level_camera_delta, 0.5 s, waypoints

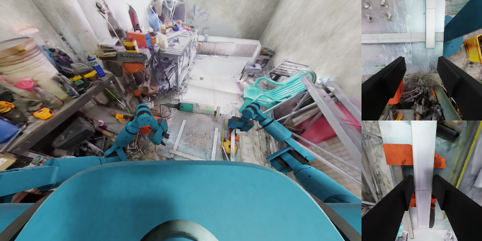R 426 717 410, 0 100 1, -96 -1 30, 31. L -108 646 299, 24 96 -10, -31 -2 -95, 47. Base. Camera 755, 0 81 59, 100 0 0

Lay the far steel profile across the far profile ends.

R498479498499500500469 L434459553501499500501 B500500500
